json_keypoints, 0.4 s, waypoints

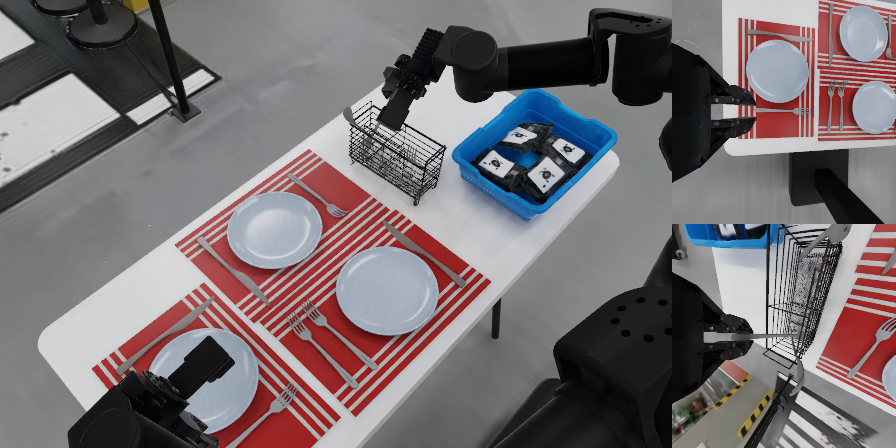R 698 -201 158, 50 -26 -83, 84 40 37, 13. L 389 533 133, 1 -26 -97, -100 -3 0, 23. Camera 38 577 1059, 44 -40 -80, -68 -73 -1
{"right": {"points": [638.2, -169.6, 257.5, 683.9, -207.7, 152.0, 711.4, -194.4, 164.3]}, "left": {"points": [388.0, 563.3, 249.5, 367.0, 531.9, 133.5, 410.3, 533.4, 133.4]}}

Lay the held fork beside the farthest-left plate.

{"right": {"points": [639.3, -191.3, 352.7, 690.2, -226.7, 249.4, 706.9, -218.6, 256.9]}, "left": {"points": [388.0, 563.4, 249.5, 366.5, 532.0, 133.6, 410.8, 533.5, 133.5]}}
